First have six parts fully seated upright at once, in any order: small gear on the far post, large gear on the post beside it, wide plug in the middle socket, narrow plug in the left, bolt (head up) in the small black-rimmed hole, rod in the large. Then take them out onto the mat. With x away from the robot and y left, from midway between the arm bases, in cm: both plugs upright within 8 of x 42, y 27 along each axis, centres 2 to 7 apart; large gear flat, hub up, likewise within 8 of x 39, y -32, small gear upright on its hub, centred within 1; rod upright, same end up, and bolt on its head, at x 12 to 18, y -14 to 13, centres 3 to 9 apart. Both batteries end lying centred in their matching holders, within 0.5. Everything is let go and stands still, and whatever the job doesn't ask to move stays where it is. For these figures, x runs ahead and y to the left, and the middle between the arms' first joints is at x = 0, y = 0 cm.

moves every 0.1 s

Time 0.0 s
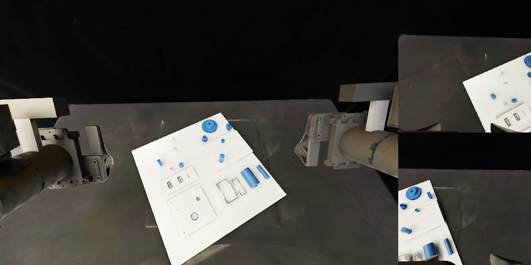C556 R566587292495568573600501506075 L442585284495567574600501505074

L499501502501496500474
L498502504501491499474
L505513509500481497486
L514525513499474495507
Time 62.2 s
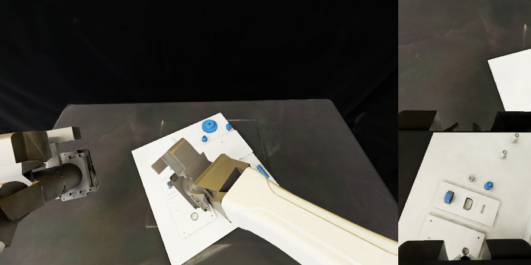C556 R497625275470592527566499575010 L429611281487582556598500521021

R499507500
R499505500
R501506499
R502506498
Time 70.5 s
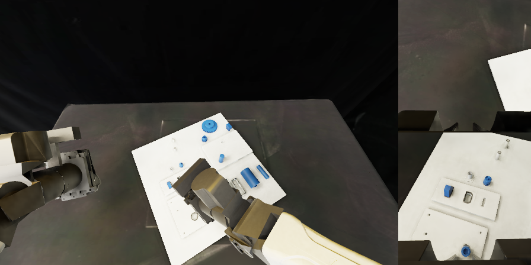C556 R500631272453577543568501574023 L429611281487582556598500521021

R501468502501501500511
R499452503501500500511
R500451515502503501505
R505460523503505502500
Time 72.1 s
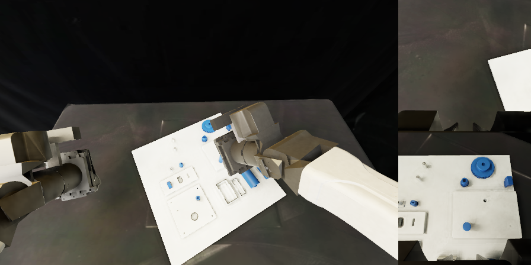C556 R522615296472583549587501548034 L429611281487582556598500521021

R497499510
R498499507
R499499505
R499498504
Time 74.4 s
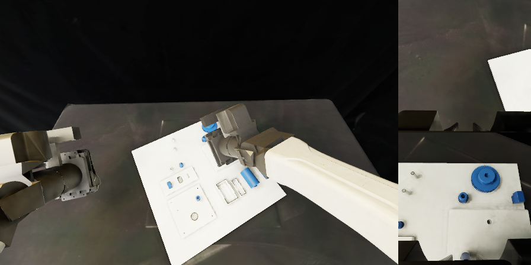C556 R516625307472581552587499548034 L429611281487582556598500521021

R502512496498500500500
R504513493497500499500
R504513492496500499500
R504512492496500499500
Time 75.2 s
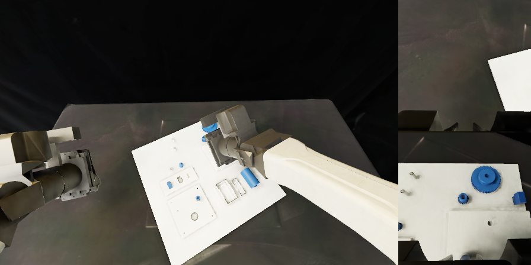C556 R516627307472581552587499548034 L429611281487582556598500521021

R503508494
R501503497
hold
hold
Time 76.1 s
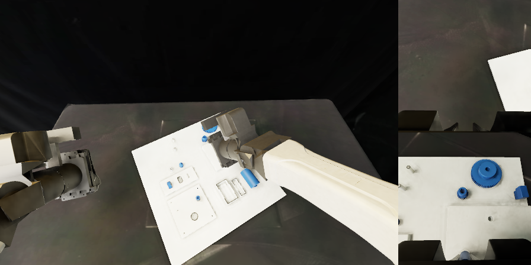C556 R517628306473582550588499548013 L429611281487582556598500521021

R500499500500500500488
R499499500500500500488
R500499500500500500488
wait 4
R502495496498500499490
R504491492496500498490
R503476492496500498490
R503461492497500498490
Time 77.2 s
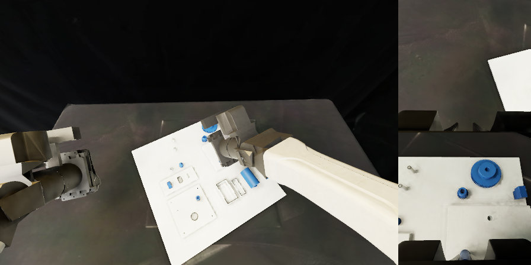C556 R517626306473583549588499548013 L429611281487582556598500521021

R496464481496496498490
R490470471497493497490
R478480448494486495490
R465486429492480493490
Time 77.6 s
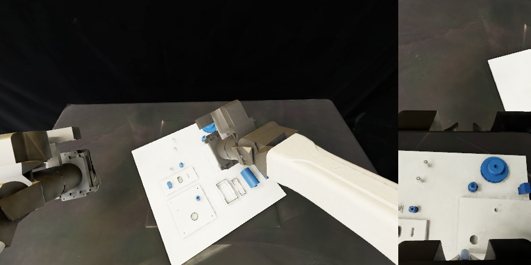C556 R514620297473587542584499554013 L429611281487582556598500521022

R457489415491476492490
R458491410491475492490
R465493422492478493490
R471494437494482495490
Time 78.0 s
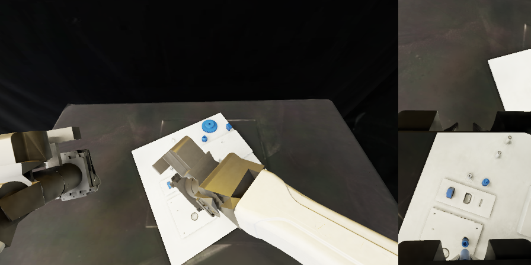C556 R498619271471592526565499576013 L429611281487582556598500521022

R481497463497489498490
R486499484500494501490
R491505497502498502490
R494512500
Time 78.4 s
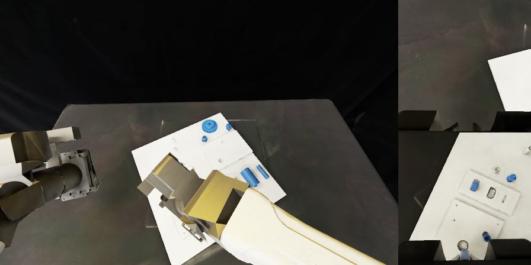C556 R495620264471593522560499580013 L429611281487582556598500521022

R497514499501500501490
R499513498
R496506500
R495503501
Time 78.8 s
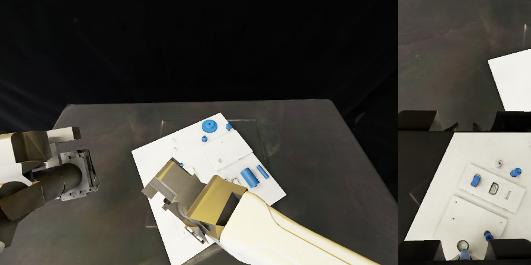C556 R496624263472593522560499580013 L429611281487582556598500521022

R494501501
R494501501
R495501500
R496501500
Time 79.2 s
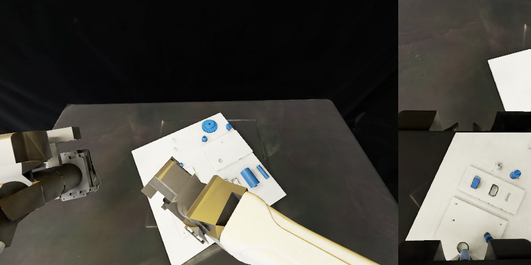C556 R495624264471593522560499580013 L429611281487582556598500521022

R496501500
R497501499
R498500499
hold
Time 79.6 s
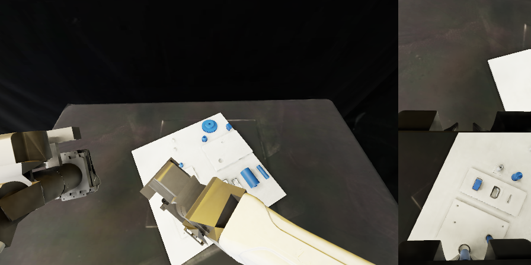C556 R494624264470593523560500580013 L429611281487582556598500521022

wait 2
R501502500499500499490
R501504499
R501506499498500498490
R502508499498500497490
R502510499498500497490
R502509499498500497490
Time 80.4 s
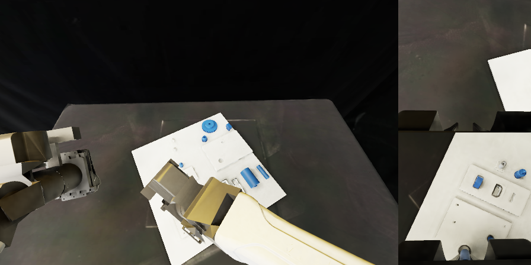C556 R495626263472593522559500580013 L429611281487582556598500521022

R501506499
R501504499
R501503499
R502503499
R500503500
R499504501
R498504502500500500490
R497504503
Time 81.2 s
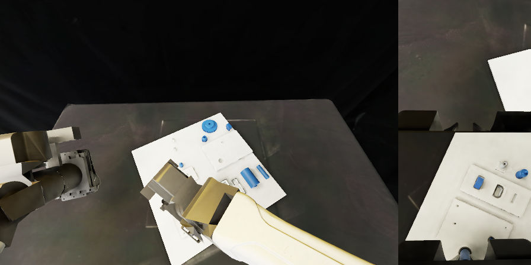C556 R494627264471593522560500580013 L429611281487582556598500521022

R498504502
R499502501
hold
hold
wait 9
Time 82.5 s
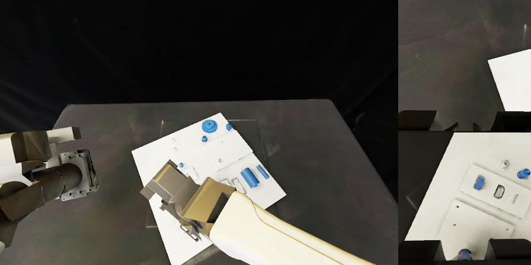C556 R494628264472594521560500580013 L429611281487582556598500521022

hold
R496498503505500506490
R493497506509500512490
R495497504510500514490
R496497503510500514490
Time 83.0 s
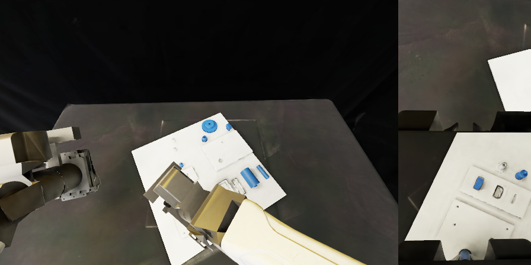C556 R494628263466591525560500580013 L429611281487582556598500521022

R496497503510500513490
R497497503510500513490
R499499501509500512490
R502501499508500510490
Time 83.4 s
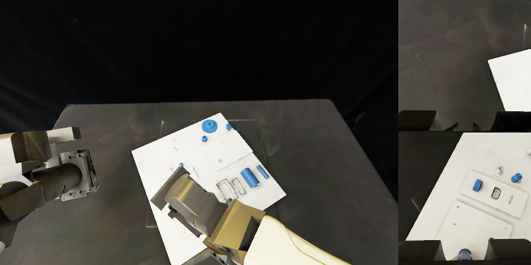C556 R495628263457585532560500580013 L429611281487582556598500521022

R502501498505500507490
R503501498502500503490
R503501498
R503501498
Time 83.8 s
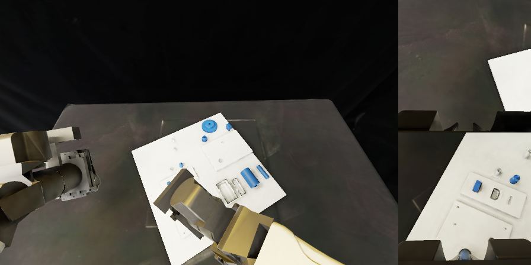C556 R495628263455583534560500580013 L429611281487582556598500521022

R503501498
R503501498
R503501498
R503501498
R502501498
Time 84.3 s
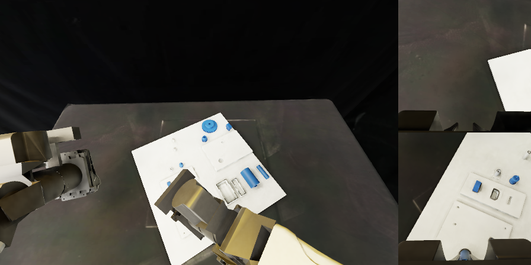C556 R495628263454582534560500580013 L429611281487582556598500521022

R502501498
R502502498
R502501498
R502501498
R502501498
R502501498
R502501498
R502501499
R502502498
R502501499
R502501499
R502501499
R502501499
R502501499
R502501499
R502501499
R502501499
R502501499
R501500499500500499514
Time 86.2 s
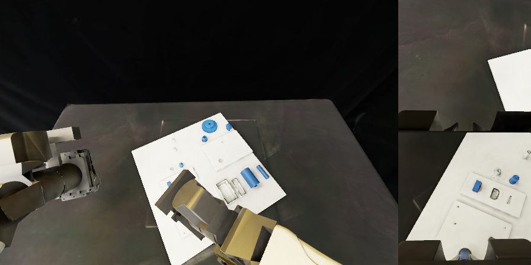C556 R495628263454582534560500580013 L429611281487582556598500521022

R500498500500500500511
R500498500500500500515
R496496502
R492493506503500504500
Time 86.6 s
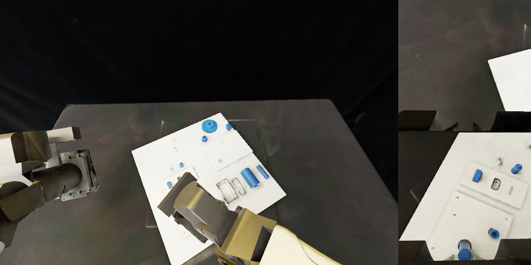C556 R498630261458585532560500580027 L429611281487582556598500521022

R489491507504500505500
R489491508504500505500
R488490508504500505500
R491489506503500504500
R494488504502500503500
R495476503501500502500
R497464502
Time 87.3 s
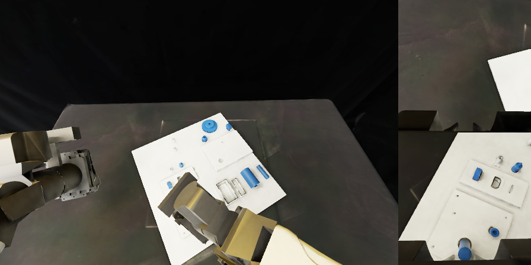C556 R498629261458585531560500580027 L429611281487582556598500521022

R493454504502499503510
R491451506503499504510
R494464510503499504505
R499478513503499503500
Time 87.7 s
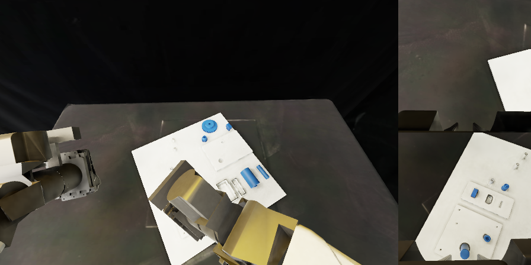C556 R495617263454582534559500580037 L429611281487582556598500521022

R512490529503501502500
R521493545503503503500
R531493566504507504500
R534493577505508504500
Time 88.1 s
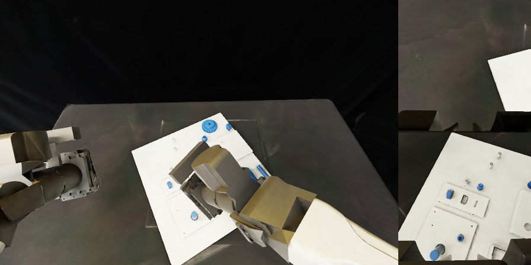C556 R505616276457582538566499575037 L429611281487582556598500521022

R532495583505508505500
R532497585506507505500
R533498583506507505500
R534498583506507504500
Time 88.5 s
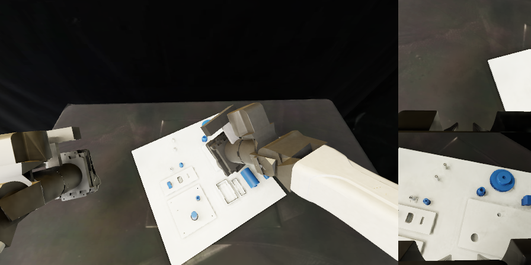C556 R519617301461580546576499565037 L429611281487582556598500521022

R533497583506508504500
R533497582506508504500
R528498570505507504500
R524500558504505503500
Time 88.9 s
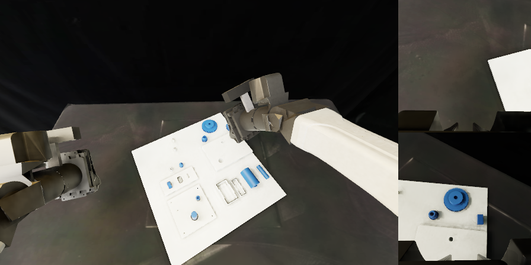C556 R530616325465576554583499556037 L429611281487582556598500521022

R513502537503502502500
R505504522
R500507510
R499508508
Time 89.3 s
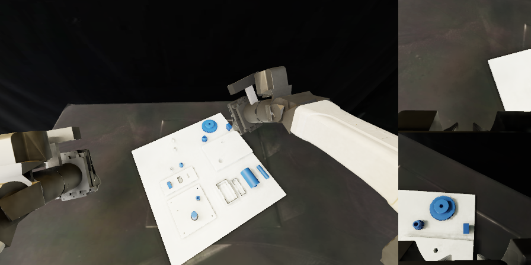C556 R533616331465575556584499554037 L429611281487582556598500521022

R499507508
R499507508
R500507508
R500507508
R500507508
R500507508
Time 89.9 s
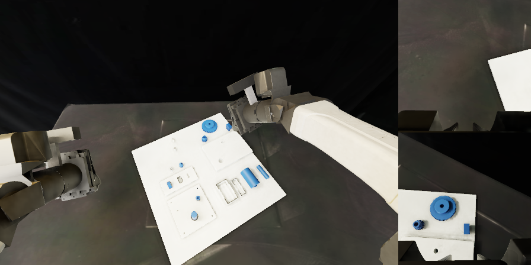C556 R533618331465575556584499555037 L429611281487582556598500521022

R500506507
R501501506
R501496505
R500493504
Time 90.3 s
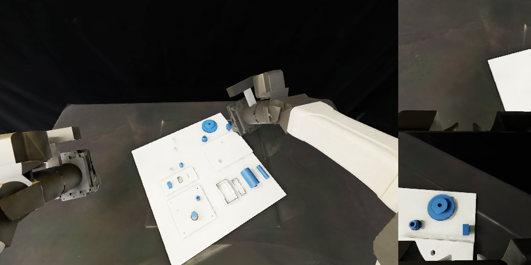C556 R533620332464575555583499555037 L429611281487582556598500521022

R499495503
R499497501
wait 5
R498501502500501500500
R497503505
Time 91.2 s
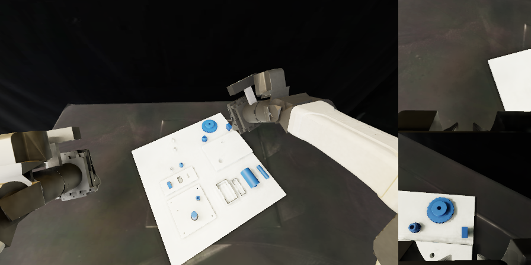C556 R533618333464574556583499555037 L429611281487582556598500521022

R491512514
R486522522
R486529522
R486531517
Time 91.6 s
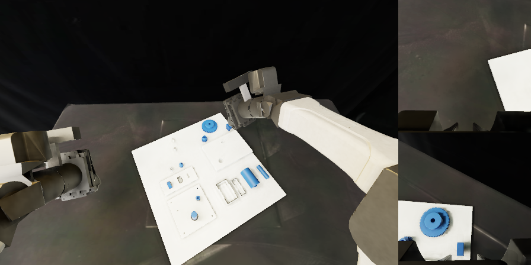C556 R530623340463573557583499555037 L429611281487582556598500521022

R490524508
R493515506500501500500
R497512503
R499513502
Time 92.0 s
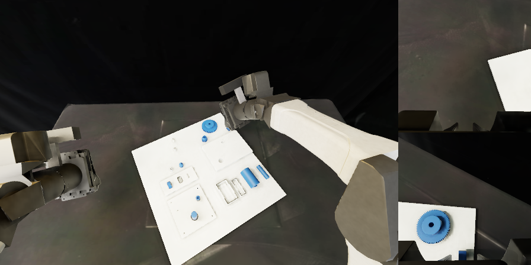C556 R528626342463573557583499556037 L429611281487582556598500521022

R500516499
R501519495497502499500
R501520493495502499500
R501519493495502499500
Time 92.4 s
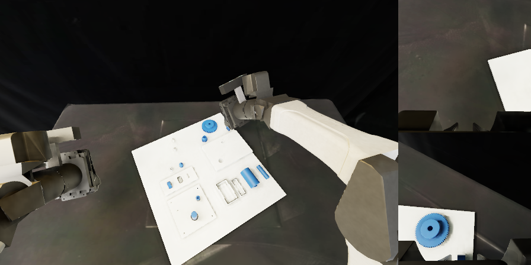C556 R528626343462572559583498556037 L429611281487582556598500521022

R501519493495502499500
R501518493496502499500
R501517493496502499500
R501516494496502499500
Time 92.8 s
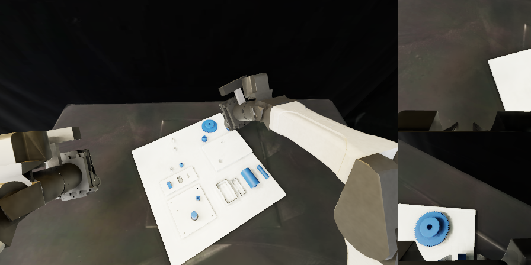C556 R528628342463573557584499555037 L429611281487582556598500521022

R501512495497501499500
R500506497
R500501498
R499498500
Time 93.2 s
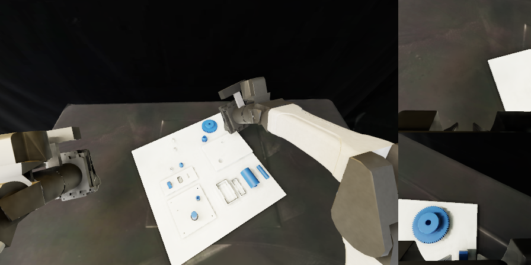C556 R528631341463575556584500555037 L429611281487582556598500521022

R499498500
R500498500
R500498500
R500498501
R500497501
R500497501
R500497501
R500497501
R500498501
R500498501
R500497501
R500498501
R500498501
R500498501
R500498501
R500498501500500500463
R500498501500500500463
R500498501500500500478
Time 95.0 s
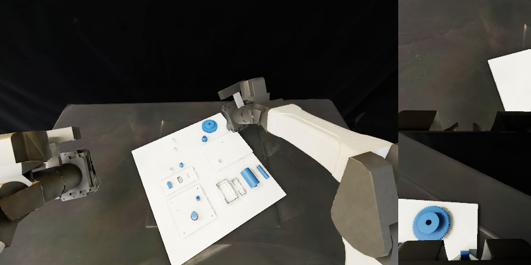C556 R528631341464575556584500555010 L429611281487582556598500521022

R500498501500500500491
R500498501500500500491
R500498501500500500491
hold
hold
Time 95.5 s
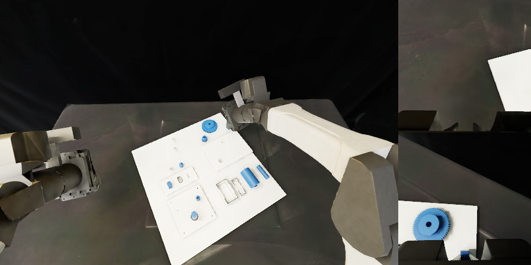C556 R528630342463574556584500555010 L429611281487582556598500521022

R501501498
R501502498
R501502498
R501501499
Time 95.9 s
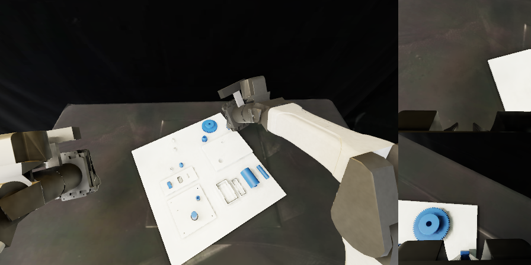C556 R528630342463574556584500555010 L429611281487582556598500521022

hold
hold
hold
hold
R501495497499500499491
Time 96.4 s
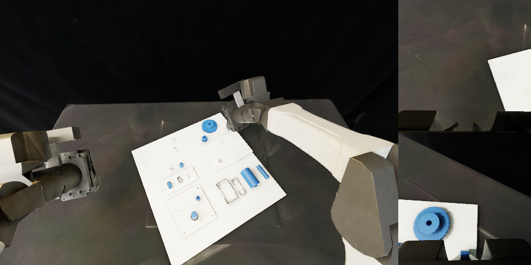C556 R528630341464575556584500555010 L429611281487582556598500521022

R502491493497500499491
R502476494498501498491
R501462497500503498491
R491463489502505497491
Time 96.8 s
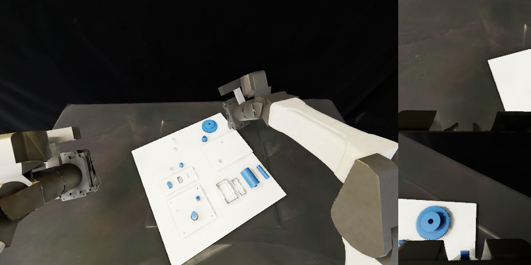C556 R529626341466577554585500553010 L429611281487582556598500521022

R480469479504507496491
R462480453501508493491
R450490435499509490491
R445496424497509489491
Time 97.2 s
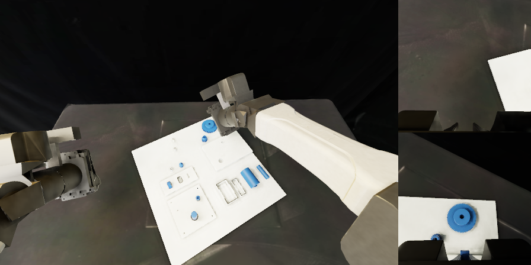C556 R515621327474579556586492551010 L429611281487582556598500521022

R447498420497510488491
R453498422497511488491
R457497425498511487491
R461495436499509490491
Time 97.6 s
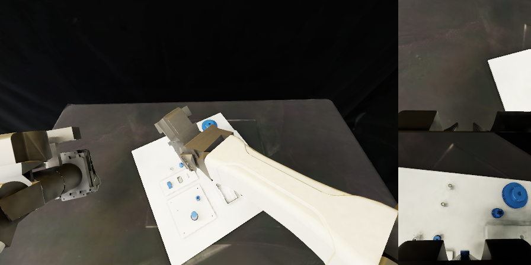C556 R493622301486583554585482550010 L429611281487582556598500521022

R461492448500507492491
R471499472502505497491
R483511487501504498491
R501525497499504497491
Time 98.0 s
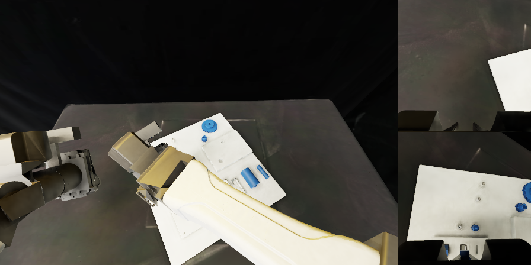C556 R481618290486582556584480550010 L429611281487582556598500521022

R505530501499504497491
R506528500498503497491
R506525499498502497491
R504519500
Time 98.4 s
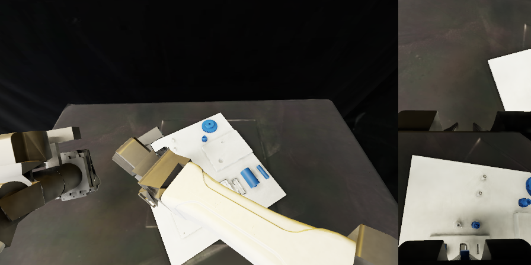C556 R482623289490583555584478549010 L429611281487582556598500521022

R503514501
R502513501
R502512502
R502512502
R502512501
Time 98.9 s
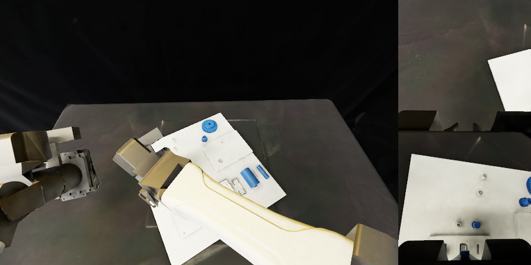C556 R482623289490583555584478549010 L429611281487582556598500521022

R502511501
R503509501
R501504501
hold
